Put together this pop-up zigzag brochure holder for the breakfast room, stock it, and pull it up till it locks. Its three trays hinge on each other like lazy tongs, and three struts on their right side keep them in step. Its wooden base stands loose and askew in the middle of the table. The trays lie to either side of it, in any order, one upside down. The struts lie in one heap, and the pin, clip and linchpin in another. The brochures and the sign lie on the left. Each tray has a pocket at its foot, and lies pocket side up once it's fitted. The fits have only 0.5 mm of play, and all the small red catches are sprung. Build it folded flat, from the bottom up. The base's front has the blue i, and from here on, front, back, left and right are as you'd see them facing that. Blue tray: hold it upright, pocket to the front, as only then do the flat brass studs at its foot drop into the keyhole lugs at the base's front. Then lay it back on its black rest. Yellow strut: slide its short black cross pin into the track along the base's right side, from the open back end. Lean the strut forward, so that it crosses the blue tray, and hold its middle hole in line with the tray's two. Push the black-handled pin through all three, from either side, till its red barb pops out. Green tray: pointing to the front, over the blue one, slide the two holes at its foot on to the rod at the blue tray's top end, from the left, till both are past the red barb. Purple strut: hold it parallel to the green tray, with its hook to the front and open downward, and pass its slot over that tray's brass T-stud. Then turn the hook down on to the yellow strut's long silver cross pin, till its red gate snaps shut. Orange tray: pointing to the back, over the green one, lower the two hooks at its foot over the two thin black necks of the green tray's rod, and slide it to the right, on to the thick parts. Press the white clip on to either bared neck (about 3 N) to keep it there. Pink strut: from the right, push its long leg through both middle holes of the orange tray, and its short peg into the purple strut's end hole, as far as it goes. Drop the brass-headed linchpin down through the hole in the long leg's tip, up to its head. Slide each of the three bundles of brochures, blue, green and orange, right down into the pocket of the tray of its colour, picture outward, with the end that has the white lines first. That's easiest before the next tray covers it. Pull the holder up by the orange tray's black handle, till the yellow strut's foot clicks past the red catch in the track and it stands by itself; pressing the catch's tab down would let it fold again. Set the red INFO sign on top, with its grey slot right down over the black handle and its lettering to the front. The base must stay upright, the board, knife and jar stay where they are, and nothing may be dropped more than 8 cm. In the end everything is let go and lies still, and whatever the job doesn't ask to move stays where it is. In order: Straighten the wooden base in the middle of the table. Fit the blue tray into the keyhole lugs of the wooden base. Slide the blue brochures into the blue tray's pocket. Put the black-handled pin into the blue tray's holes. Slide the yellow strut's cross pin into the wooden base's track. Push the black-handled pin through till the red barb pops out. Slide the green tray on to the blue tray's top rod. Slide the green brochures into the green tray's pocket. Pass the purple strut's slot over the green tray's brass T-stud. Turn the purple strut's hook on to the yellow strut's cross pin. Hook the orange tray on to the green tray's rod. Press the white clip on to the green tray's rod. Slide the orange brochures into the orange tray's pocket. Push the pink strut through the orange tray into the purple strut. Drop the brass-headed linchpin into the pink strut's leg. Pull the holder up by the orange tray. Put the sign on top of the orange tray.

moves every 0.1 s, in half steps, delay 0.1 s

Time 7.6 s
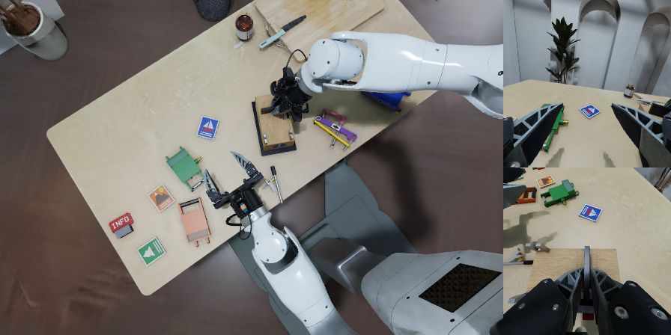C581 R514705324454588489478500598007e612622305 L476699287447508584583484554079e554680167

R472476495501474506494
R474478496501474504494
R474478496501472504494
R472480495501472504494
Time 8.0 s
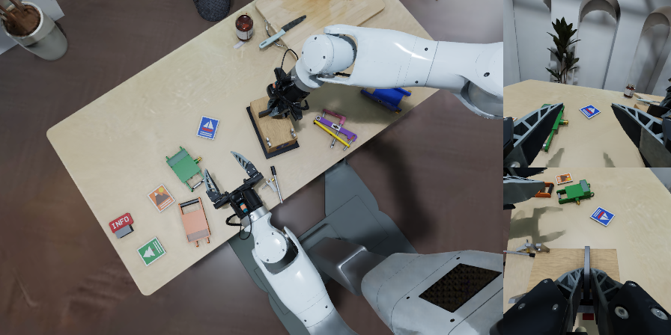C581 R512705322456588481462501593007e607621304 L476699287447508584583484554079e554680167

R476484498501480504494
R479490501501488504494
R485494501499494504494
R488498499
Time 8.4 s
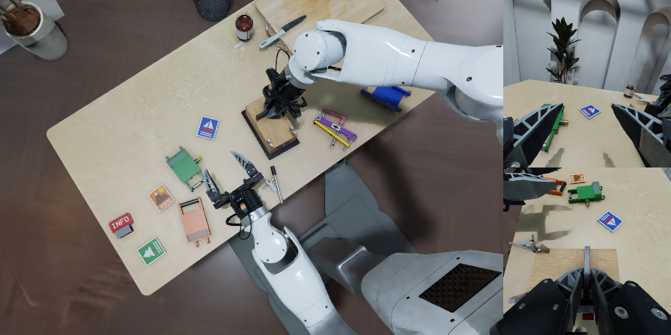C581 R509705322458587476451500587007e601621303 L476699287447508584583484554079e554680167

R490500498
R492502498
R493504496
R495504497
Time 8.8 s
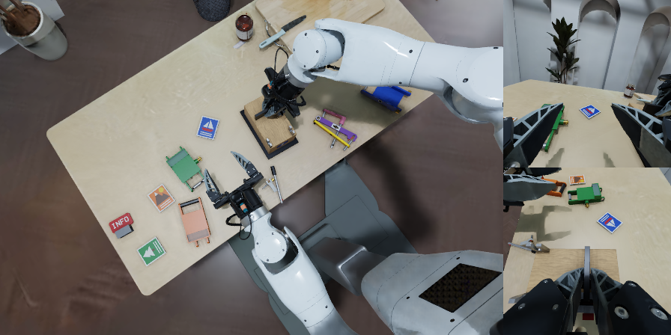C581 R509705322457587476450500587007e600621302 L476699287447508584583484554079e554680167

R495504497
R497504495
R497504495
R497504495
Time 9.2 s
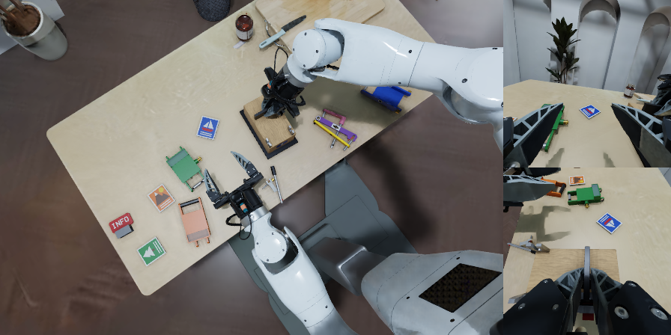C581 R509705322457587476450500587007e600622302 L476699287447508584583484554079e554680167

R497504495
R497504495
R497504495
R497504495
R497504495500500502514
R497504495500500502514
R497502495500498500511
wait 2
